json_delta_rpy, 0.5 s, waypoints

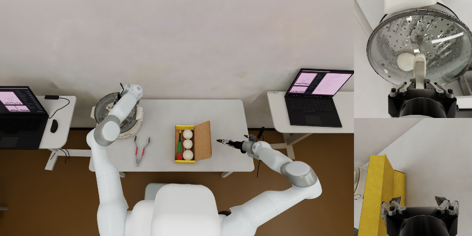R 499 -313 125, 37 60 -71, 1 -76 -65, 89. L 670 433 275, 9 63 -77, -99 13 -1, 20. Camera 58 -16 1413, 43 1 -90, 3 -100 0

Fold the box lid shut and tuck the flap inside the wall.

{"right": {"position": {"x": 0.2, "y": -0.1, "z": 0.3}, "grip": 1.00}, "left": {"position": {"x": 0.5, "y": 1.3, "z": 0.6}, "rotation": {"roll": 0.1, "pitch": 0.2, "yaw": -0.1}, "grip": 0.56}}
